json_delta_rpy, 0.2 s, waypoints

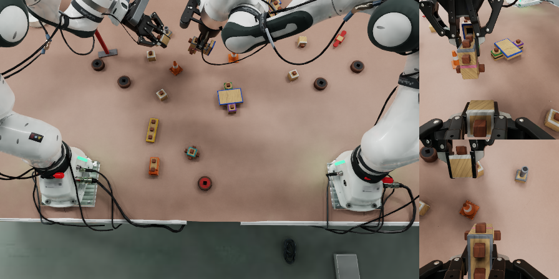R 430 49 152, 10 30 -95, 95 -32 0, 32. L 443 179 149, -23 -73 -64, -94 33 -4, 32. Camera -264 -1 1123, 31 1 -95, 1 -100 0

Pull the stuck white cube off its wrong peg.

{"right": {"position": {"x": 0.0, "y": 0.1, "z": 0.1}, "rotation": {"roll": 0.1, "pitch": 0.1, "yaw": 0.0}, "grip": 0.00}, "left": {"position": {"x": -29.0, "y": 28.0, "z": -32.1}, "rotation": {"roll": 18.7, "pitch": -7.9, "yaw": -3.4}, "grip": 0.00}}
